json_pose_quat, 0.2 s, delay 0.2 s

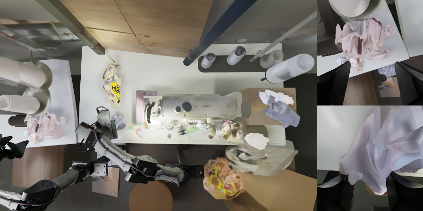R 214 137 59, 23 2 -97, 12 -99 1, 50. L 193 506 268, 73 -13 -67, -22 -97 -6, 76. Camera 299 -195 1068, 7 7 -100, 1 -100 -7
{"right": {"position": [0.214, 0.137, 0.059], "rotation": [0.003, -0.992, -0.059, -0.115], "gripper": 0.050}, "left": {"position": [0.193, 0.506, 0.268], "rotation": [0.017, 0.907, -0.116, 0.405], "gripper": 0.076}}

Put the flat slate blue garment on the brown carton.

{"right": {"position": [0.216, 0.125, 0.155], "rotation": [0.021, -0.976, -0.126, -0.176], "gripper": 0.010}}
